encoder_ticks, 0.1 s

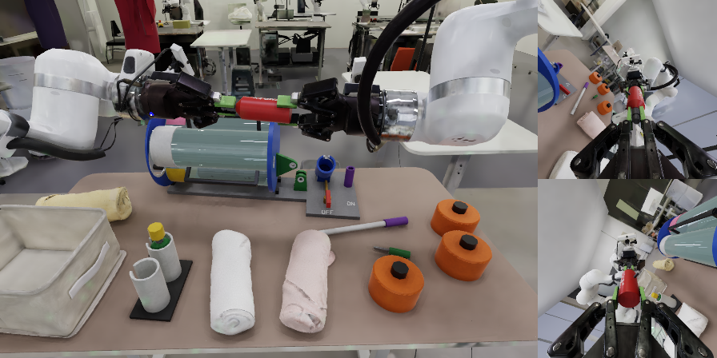R joints 58 -29 -34 -143 97 130 -62, 431 -63 359, 18 98 0, 44 -8 -90, 43. L joints -65 -5 52 -123 -86 95 59, 452 37 361, -20 -98 -3, -46 6 89, 17. Camera -94 -39 568, 82 1 -57, 0 -100 -2
2713,1722,1660,422,3156,3532,1337,43,1310,1997,2636,653,1067,3129,2716,17

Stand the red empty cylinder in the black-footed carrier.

2711,1721,1660,422,3155,3531,1338,65,1313,1996,2634,653,1068,3130,2716,0
